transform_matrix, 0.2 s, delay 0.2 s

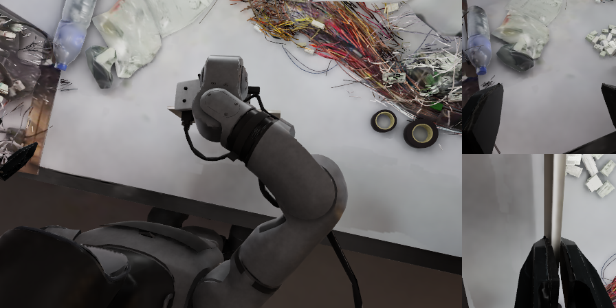R 276 -74 153, -6 5 -100, 99 12 -6, 6. L 161 286 246, 77 -27 -58, -33 -94 0, 80. Camera 188 -175 713, 2 16 -99, 18 -97 -16
right matrix: -0.112 0.992 -0.064 0.276 0.992 0.115 0.054 -0.074 0.061 -0.058 -0.996 0.153; gripper: 0.006
left matrix: 0.548 -0.335 0.767 0.161 -0.195 -0.942 -0.272 0.286 0.813 -0.001 -0.582 0.246; gripper: 0.080

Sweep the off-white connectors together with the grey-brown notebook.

right matrix: -0.612 0.752 0.243 0.252 0.789 0.559 0.255 -0.133 0.056 0.348 -0.936 0.148; gripper: 0.000
left matrix: 0.548 -0.335 0.767 0.161 -0.196 -0.942 -0.272 0.286 0.814 -0.001 -0.581 0.246
